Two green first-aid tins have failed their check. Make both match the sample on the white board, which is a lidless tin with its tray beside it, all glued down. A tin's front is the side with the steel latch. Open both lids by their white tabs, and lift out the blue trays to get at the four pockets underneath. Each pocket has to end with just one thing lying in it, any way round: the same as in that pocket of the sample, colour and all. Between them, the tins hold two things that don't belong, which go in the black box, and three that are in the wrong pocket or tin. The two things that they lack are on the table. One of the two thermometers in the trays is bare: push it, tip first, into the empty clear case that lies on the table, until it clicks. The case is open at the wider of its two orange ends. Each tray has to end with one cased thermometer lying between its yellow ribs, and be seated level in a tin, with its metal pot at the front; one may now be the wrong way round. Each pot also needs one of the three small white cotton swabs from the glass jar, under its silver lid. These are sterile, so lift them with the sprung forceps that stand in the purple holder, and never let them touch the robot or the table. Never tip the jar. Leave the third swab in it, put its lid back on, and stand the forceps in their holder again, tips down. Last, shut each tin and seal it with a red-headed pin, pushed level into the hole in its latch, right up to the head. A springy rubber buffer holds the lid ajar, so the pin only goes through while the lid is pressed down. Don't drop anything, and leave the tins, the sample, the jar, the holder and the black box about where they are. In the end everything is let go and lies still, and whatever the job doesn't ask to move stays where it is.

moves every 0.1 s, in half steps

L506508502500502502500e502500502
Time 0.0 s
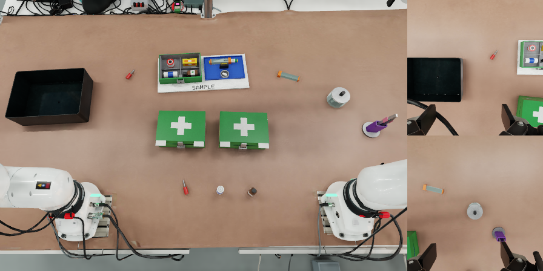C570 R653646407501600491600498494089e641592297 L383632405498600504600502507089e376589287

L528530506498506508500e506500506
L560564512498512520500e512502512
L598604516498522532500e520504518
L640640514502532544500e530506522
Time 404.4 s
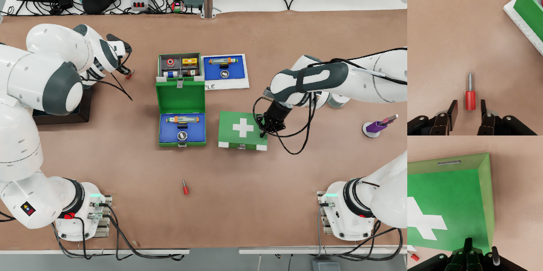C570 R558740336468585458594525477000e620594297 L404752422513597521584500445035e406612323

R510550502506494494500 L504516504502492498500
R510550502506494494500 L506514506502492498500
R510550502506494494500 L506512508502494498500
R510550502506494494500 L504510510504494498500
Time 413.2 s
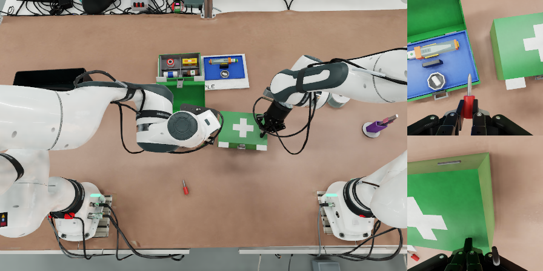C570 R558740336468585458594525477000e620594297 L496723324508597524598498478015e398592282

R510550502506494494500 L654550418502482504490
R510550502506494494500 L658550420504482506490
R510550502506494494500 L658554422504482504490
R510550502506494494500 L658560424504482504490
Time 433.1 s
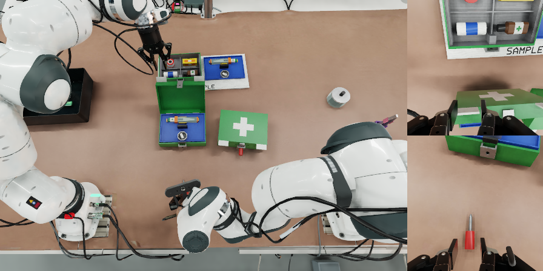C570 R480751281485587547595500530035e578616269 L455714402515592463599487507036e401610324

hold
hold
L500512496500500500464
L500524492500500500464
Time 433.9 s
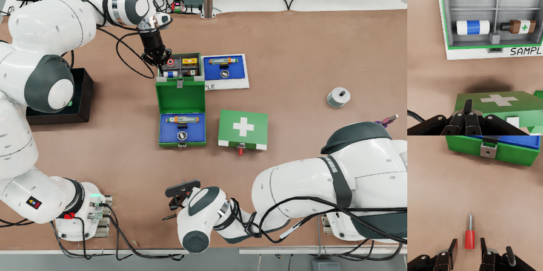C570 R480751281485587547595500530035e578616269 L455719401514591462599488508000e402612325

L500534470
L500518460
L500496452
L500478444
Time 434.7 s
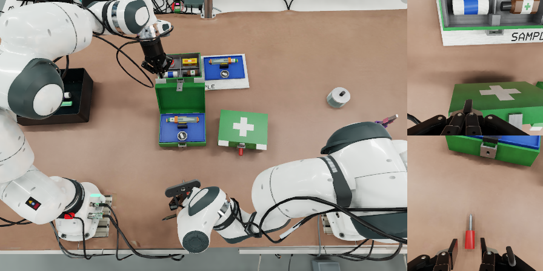C570 R480751281485587547595500530035e578616269 L456718390514591461599488507000e400606318

L492464380
L492474368
L490490362
L490502358
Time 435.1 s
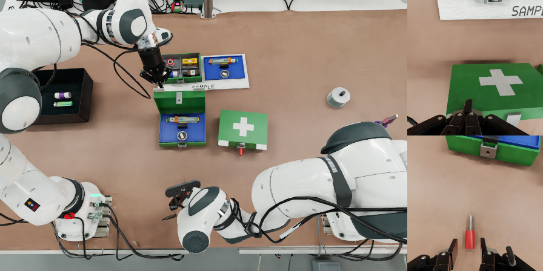C570 R480751281485587547595500530035e578616269 L457715375514591461599487507000e396598308

L488518362
L488528368
L488536380
L488542390
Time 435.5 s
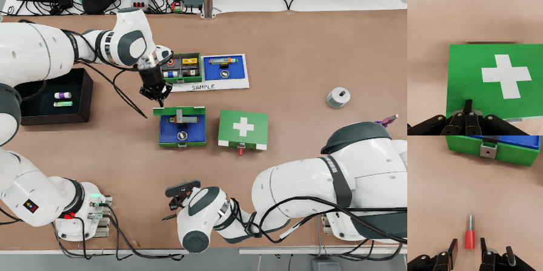C570 R480751281485587547595500530035e578616269 L457718361514591461599488507000e392594300

L488546402
L488548412
L488548420
L488550424
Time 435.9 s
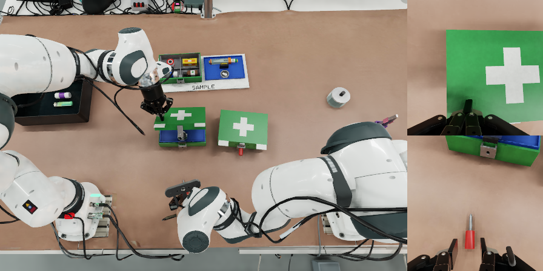C570 R480751281485587547595500531035e578616269 L457726349514591461599488507000e392593297

L490548430506500498500
L490548434506500498500
L490546444506500498500
L490544454506502498500
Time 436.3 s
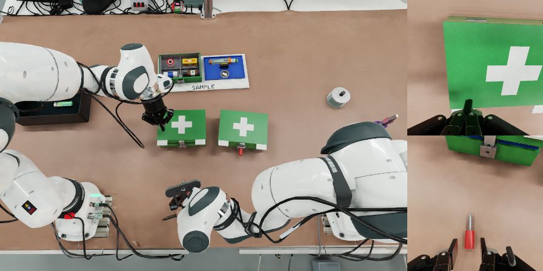C570 R480751281485587547595500531035e578616269 L457734340514591461599489509000e393593296

L490540466506502498500
L490540474506504498500
L492538480506504498500
L492538482504506496500
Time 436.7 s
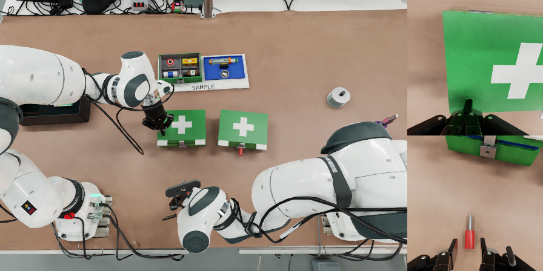C570 R480751281485587547595500531035e578616269 L457739338514591462599489510000e394594297

L494538482504506496500
L492538482504506496500
L492534484506506498500
L490532484506506498500
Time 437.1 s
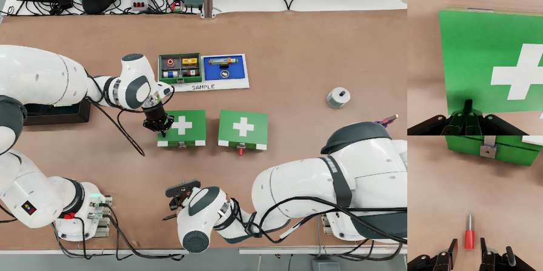C570 R480751281485587547595500531035e578616269 L457740337515591461599488510000e395594298

L490528486506506500500
L490526486506506500500
L490526486506506500500
L490526486506506500500
L490526486506506500500
L490526486506506500500
L490532486506506500500
L490536486506506500500
L490536486506506500500
L490534486506506500500
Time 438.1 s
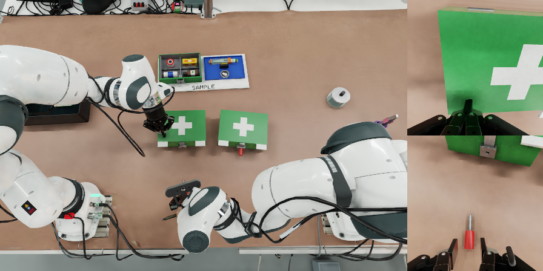C570 R480751281485587547595500530035e578616269 L457741337515591461599488510000e395594298

L490532486506506498500
L490532486506506498500
L490532486506506500500
L488532486506506500500
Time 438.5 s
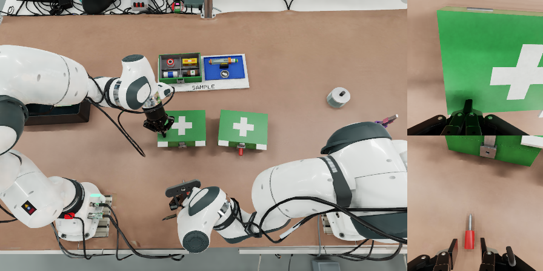C570 R480751281485587547595500530035e578616269 L457741337515591461599488510000e395594298

L488532486506506500500
L488532486506506500500
R500504504500504500500 L488532486506506500500
R498508508500508500500 L488532486506506500500
R496512508500510500500 L488532486506506500500
R494516508500510500500 L488532486506506500500
R494522506500512500500 L488532486506504500500
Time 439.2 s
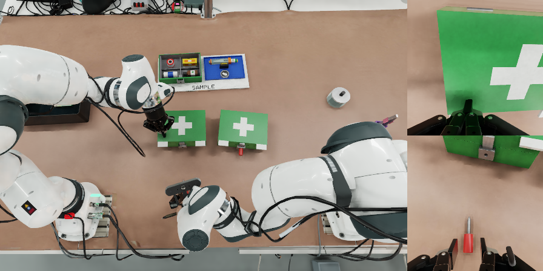C570 R480751282485587548596500530035e578616269 L457741337515591461599488510000e395594298

R492524502500512500500 L488532486506506500500
R492526500500510500500 L488532486506506500500
R490528498500510500500 L488532486506506500500
R488528498498508500500 L488532486506506500500
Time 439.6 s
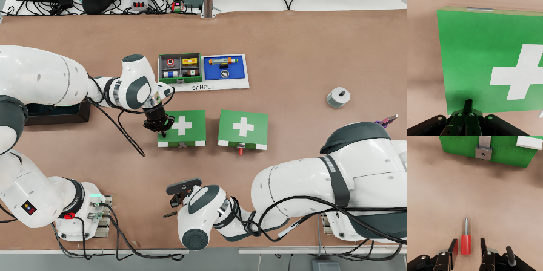C570 R481752283486587548596499528035e578616269 L457741337515591461599488510000e395594298

R486530498498508500500 L488532486506506500500
R484530498498508500500 L488532486506506500500
R484532496498508502500 L488532486506506500500
R482532496498508502500 L488532486506506500500
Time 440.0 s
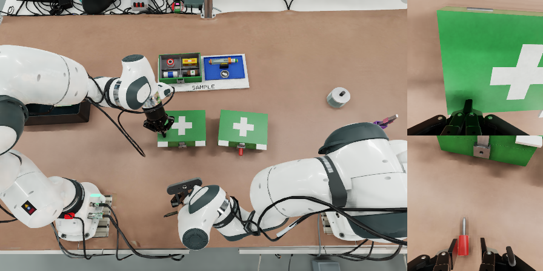C570 R481753283487587548596499528035e577617269 L457741337515591461599488510000e395594298

R480532496498506502500 L488532486506506500500
R478532496498506502500 L488532486506506500500
R478530496498506502500 L488532486506506500500
R476530494498506504500 L488532486506506500500
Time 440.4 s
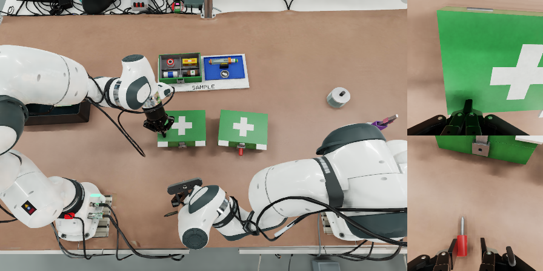C570 R482755284488587549596498527035e576618269 L457741337515591461599488510000e395594298

R476526494498506504500 L488532486506506500500
R476524494498506504500 L488532486506506500500
R476522494498504504500 L488532486506506500500
R478520494498504504500 L488532486506506500500
R478520494498504504500 L488532486506506500500
R478520494498504504500 L488532486506506500500
R478520494498504504500 L488532486506506500500
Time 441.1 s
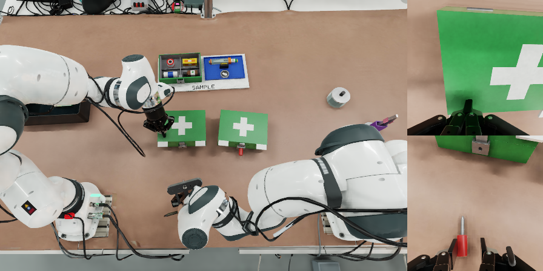C570 R482755284488586549596498527035e576619269 L457741337515591461599488510000e395594298

R478520494498504504500 L488532486506506500500
R480520494 L488532486506506500500
R484516496 L488532486506506500500
R490510498 L488532486506506500500
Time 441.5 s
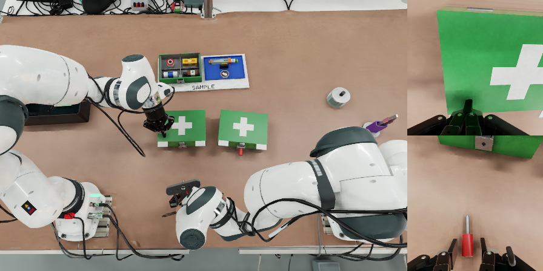C570 R479758283488587548597500525035e574621269 L457741337515591461599488510000e395594298

R496502500 L488532486506506500500
L488532486506506500500
R504496500 L488532486506506500500
R506496500 L488532486506506500500
R506496500 L488532486506506500500
R506496500 L488532486506506500500
R506496500 L488532486506506500500
R506496500 L488532486506506500500
R506496500 L488532486506506500500
R506496500 L488532486506506500500
R506496500 L488532486506506500500
R506496500 L488532486506506500500
R506496500 L488532486506506500500
R506496500 L488532486506506500500
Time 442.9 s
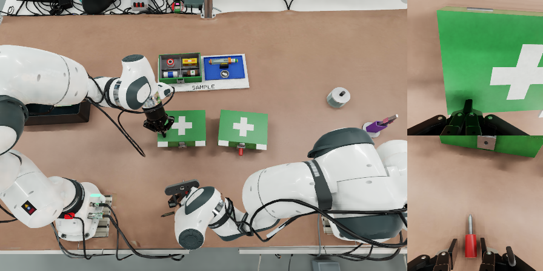C570 R478759283487587548597500525035e573622269 L457741337515591461599488510000e395594298

R506496500500500498464 L488532486506506500500
R506496500500500498464 L488532486506506500500
R506496500500502498465 L488532486506506500500
R506496500500500498481 L488532486506506500500
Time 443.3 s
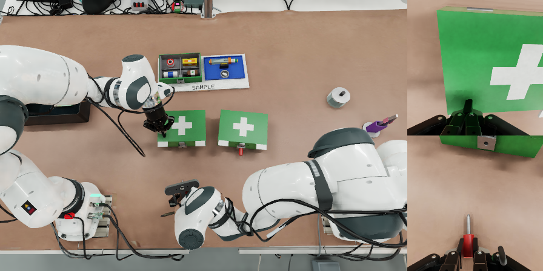C570 R478758283487587548597500525016e573622269 L457741337515591461599488510000e395594298

R506498500500500498484 L488532486506506500500
R506498500500500498484 L488532486506506500500
R506498500500500498484 L488532486506506500500
R506498500 L488532486506506500500
R506498500 L488532486506506500500
R506498500 L488532486506506500500
R506498500 L488532486506506500500
R506498500 L488532486506506500500
R506498500 L488532486506506500500
R506498500 L488532486506506500500
R506498500 L488532486506506500500
R506498500 L488532486506506500500
